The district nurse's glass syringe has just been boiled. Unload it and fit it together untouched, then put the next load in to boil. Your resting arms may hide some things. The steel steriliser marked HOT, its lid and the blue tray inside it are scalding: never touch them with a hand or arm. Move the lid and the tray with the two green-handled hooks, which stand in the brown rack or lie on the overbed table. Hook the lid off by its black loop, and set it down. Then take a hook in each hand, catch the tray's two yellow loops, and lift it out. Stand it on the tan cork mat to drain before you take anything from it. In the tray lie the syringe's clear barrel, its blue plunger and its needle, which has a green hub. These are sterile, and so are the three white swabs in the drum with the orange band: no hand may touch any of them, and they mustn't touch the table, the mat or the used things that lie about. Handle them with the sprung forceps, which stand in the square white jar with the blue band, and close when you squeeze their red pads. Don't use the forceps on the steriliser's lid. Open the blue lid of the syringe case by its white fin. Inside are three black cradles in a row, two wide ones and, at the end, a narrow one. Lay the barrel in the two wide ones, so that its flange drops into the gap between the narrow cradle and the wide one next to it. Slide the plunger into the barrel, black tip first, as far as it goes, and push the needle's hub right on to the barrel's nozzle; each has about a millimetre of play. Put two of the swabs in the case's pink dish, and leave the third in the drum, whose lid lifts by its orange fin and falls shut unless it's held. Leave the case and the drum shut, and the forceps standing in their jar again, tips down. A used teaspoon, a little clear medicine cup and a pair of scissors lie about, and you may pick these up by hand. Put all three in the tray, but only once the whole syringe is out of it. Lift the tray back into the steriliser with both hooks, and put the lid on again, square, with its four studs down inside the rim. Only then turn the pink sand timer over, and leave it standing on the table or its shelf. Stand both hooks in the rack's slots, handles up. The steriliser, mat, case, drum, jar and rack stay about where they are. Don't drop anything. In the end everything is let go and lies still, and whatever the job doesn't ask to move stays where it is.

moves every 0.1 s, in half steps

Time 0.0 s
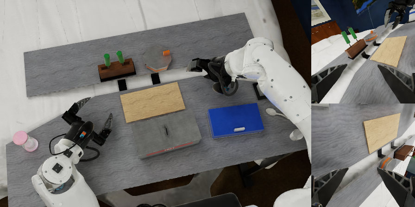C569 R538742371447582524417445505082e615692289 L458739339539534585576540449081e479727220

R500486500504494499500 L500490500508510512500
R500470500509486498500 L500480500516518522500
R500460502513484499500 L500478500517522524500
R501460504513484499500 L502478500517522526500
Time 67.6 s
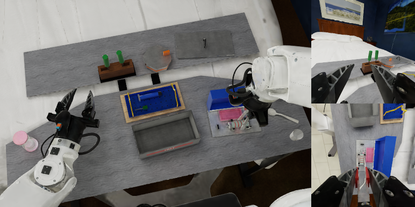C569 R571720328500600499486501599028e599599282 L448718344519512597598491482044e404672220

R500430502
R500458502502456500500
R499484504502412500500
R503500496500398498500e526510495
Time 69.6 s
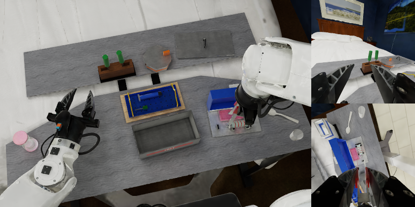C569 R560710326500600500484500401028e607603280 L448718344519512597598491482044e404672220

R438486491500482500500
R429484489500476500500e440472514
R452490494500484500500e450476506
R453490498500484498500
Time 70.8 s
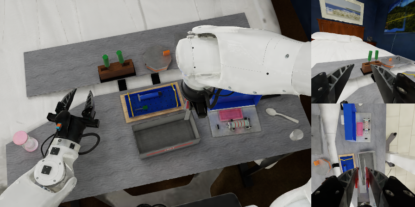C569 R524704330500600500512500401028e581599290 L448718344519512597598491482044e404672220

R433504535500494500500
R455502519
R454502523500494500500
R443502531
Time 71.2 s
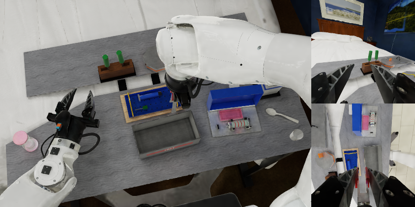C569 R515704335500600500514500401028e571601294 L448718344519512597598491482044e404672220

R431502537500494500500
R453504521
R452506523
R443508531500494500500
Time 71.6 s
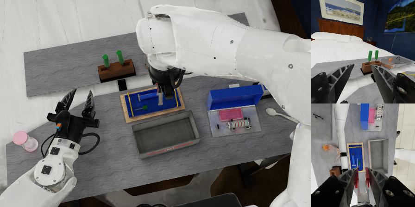C569 R505704342500600500517500401028e561606298 L448718344519512597598491482044e404672220

R433510535500492500500
R445524529500494500500
R458534524500494500500
R470536516
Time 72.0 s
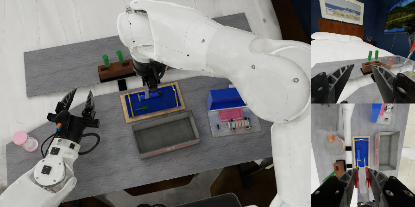C569 R495708348500600500520500402028e552613302 L448718344519512597598491482044e404672220

R481532512500496500500
R488528508
R493524507
R493520507500496500500
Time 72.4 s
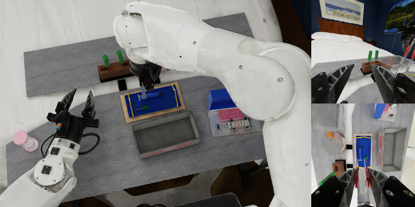C569 R493713350500600500522500402028e549617304 L448718344519512597598491482044e404672220

R493516505
R493514503
R493514503
R495514503
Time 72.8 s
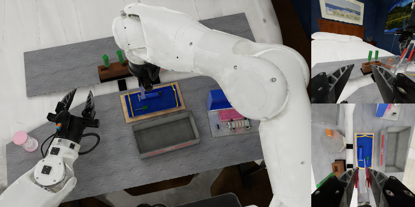C569 R492716351500600500522500403028e548619304 L448718344519512597598491482044e404672220

R495514503
R495508503
R496504501
hold
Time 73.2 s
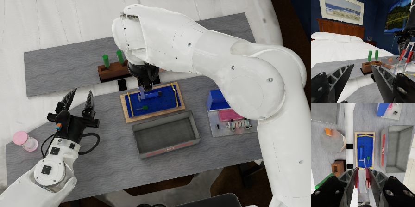C569 R491717351500600500523500403028e547620305 L448718344519512597598491482044e404672220

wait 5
R501514496
R502526492
R503528486
R504522493
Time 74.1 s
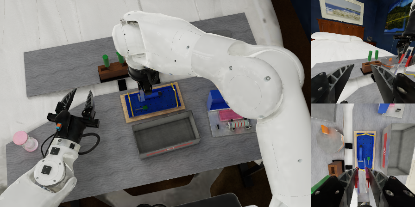C569 R491721350500600501523501403028e547622306 L448718344519512597598491482044e404672220

R501518496
R501516496
R500516498
R500514498
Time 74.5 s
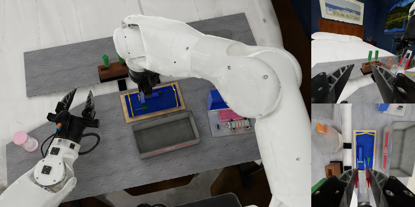C569 R492724350500600500523500403028e547623306 L448718344519512597598491482044e404672220

R500512498
R500506502500500502487
R499502506500500502487
R501500506500502500492
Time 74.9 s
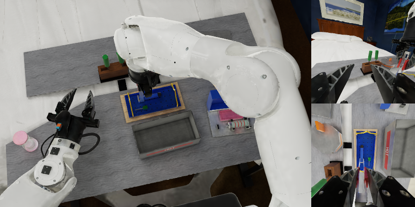C569 R491725351499600501523501403022e547624307 L448718344519512597598491482044e404672220

R502500502500502500493
R500500498500500500493
R500500498500500500493
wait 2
R500468498
R500436498
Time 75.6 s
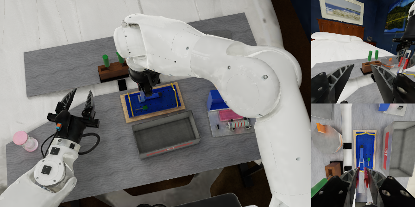C569 R492722350500600500523500403022e547622306 L448718344519512597598491482044e404672220

R499418504
R502420502
R516432493
R530442484
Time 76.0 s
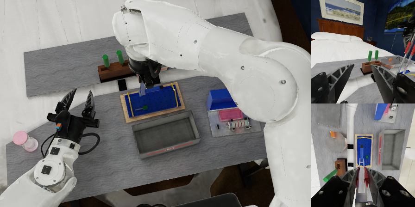C569 R494708349500600501523501403022e551614302 L448718344519512597598491482044e404672220

R547464471
R556480465
R563490460
R537492477
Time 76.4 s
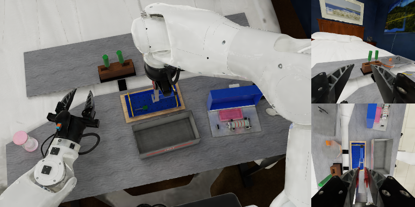C569 R503705343500600501523501403022e560607299 L448718344519512597598491482044e404672220

R537494477
R552498468
R565498460e568480486
R544496476e551490492
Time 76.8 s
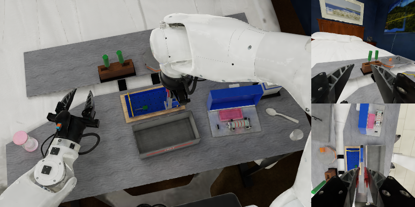C569 R514705336500600501523501403022e571602295 L448718344519512597598491482044e404672220

R540496476
R550496467
R563498462
R544496476
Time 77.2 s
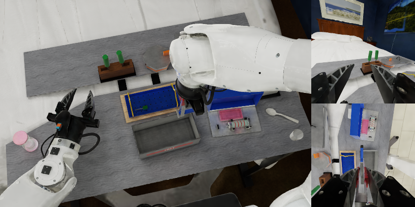C569 R524705330499600500523501403022e581600291 L448718344519512597598491482044e404672220

R547498481
R560500478
R569500473500502500490
R540498486
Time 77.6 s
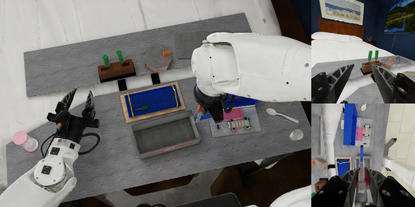C569 R535705325500600500523500403022e590598287 L448718344519512597598491482044e404672220

R542500496500514502490
R560504498500526502490
R566506497500528500490
R563506501500526500490
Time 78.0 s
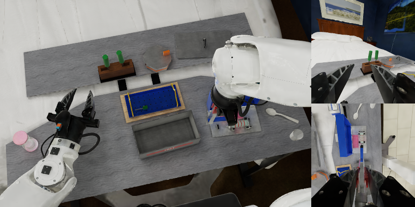C569 R546706325500600501507501400022e598599283 L448718344519512597598491482044e404672220

R568506508500528502490e552514478
R567506510500528502490
R567506510500526502490
R570508508500528500490
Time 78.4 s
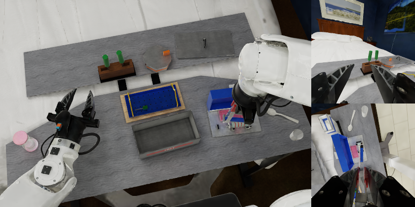C569 R560708326500600500488500401022e607601278 L448718344519512597598491482044e404672220

R567508510500528500490
R565508509500526502490e520498472
R571506513502528502490e514496470
R571504513502528500490
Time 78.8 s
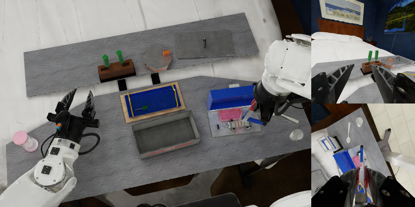C569 R574710328500600500469500405022e612602273 L448718344519512597598491482044e404672220

R569504512502528500490
R571506513500530500490
R569506512500528500490e503496486
R569508512500528500490e499492487
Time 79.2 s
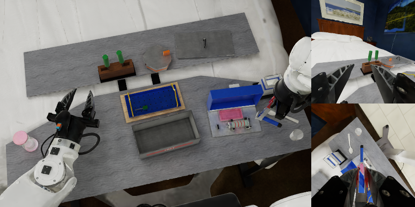C569 R587711329499600500451499413022e615603269 L448718344519512597598491482044e404672220

R571506513500528498490
R563504513502524500490
R543504509502516500490
R520502504500552500490e496496499
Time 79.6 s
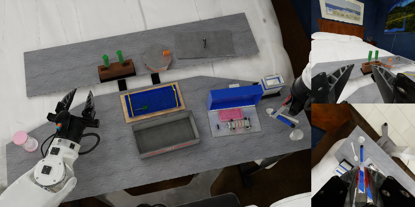C569 R597712331499600500435500424022e616603268 L448718344519512597598491482044e404672220

R504500503500592500490e483486503
R504498499498604498490
R505500495498612500490
R508500491496622497490e370436534
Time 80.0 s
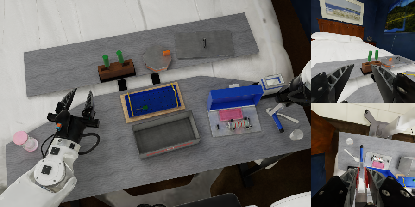C569 R596712332496600501403497475022e609599270 L448718344519512597598491482044e404672220

R513500495495634495490e342438545
R517500495495644493490e330452551
R519500498495652493490e332468551
R518498500495658493490e340484551
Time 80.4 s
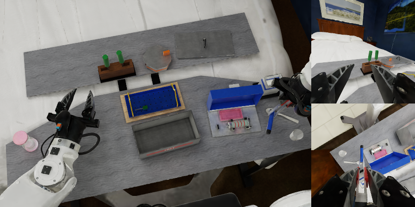C569 R596712331496600500409496541022e589592275 L448718344519512597598491482044e404672220

R516498499495662493490e356496546
R514498501497666493490e375506540
R510498502497670495490e403510533
R506512499496626497490e436514532
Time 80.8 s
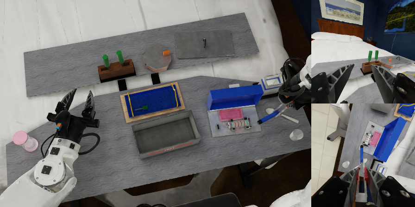C569 R598713332499600502462498593022e575592281 L448718344519512597598491482044e404672220

R501526496496582499490e463516533
R501532494496534497490e484516527
R503518496498506498490
R500514500
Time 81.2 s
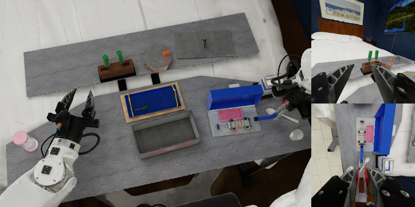C569 R598717331500600500487500599022e571594285 L448718344519512597598491482044e404672220

R500516502
R498518500
R498516500
R500514500
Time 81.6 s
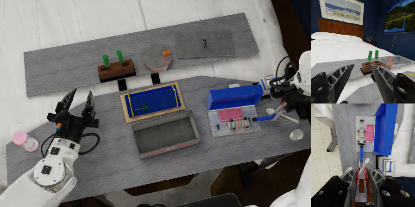C569 R598720331500600501487499599022e571595287 L448718344519512597598491482044e404672220

R500514500
R500514500
R500508500
hold
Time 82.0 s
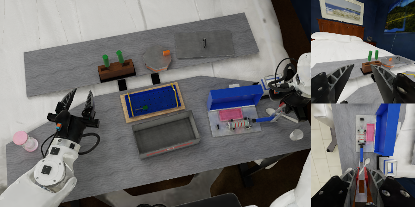C569 R598722331500600500487500599022e572596288 L448718344519512597598491482044e404672220

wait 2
R494504501
R488508500
R490516498
R496520499
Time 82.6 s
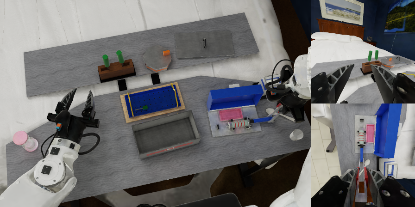C569 R596724331500600501487499599022e571597289 L448718344519512597598491482044e404672220

R490514498
R484506497
R474500497
R466498497
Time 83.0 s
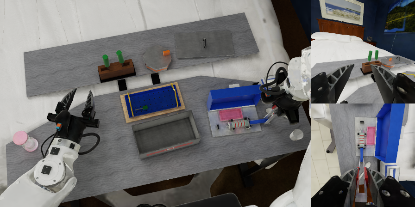C569 R592725330500600500487500599022e570597289 L448718344519512597598491482044e404672220

R464498497
R472498496
R478498497
R486498497
